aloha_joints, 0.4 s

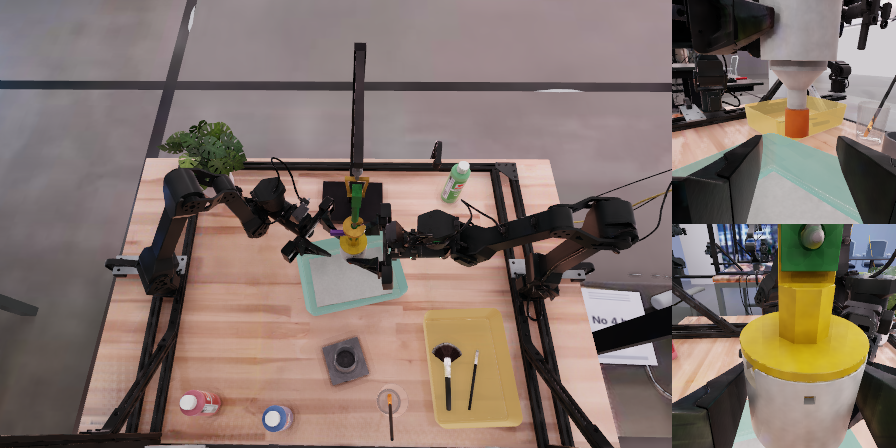R joints -6 89 37 44 -5 -1, 34 -10 211, 2 99 -15, 100 -2 0, 58. L joints 32 126 43 87 66 -4, 66 32 136, -58 -81 5, -81 58 0, 46. Camera -296 12 1025, 43 2 -90, 1 -100 -1
[0.556, 2.201, 0.743, 1.526, 1.159, -0.077, 0.57, -0.099, 1.553, 0.640, 0.759, -0.080, -0.009, 0.72]

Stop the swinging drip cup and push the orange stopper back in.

[0.576, 2.194, 0.728, 1.525, 1.185, -0.076, 0.58, -0.099, 1.553, 0.640, 0.759, -0.080, -0.009, 0.57]
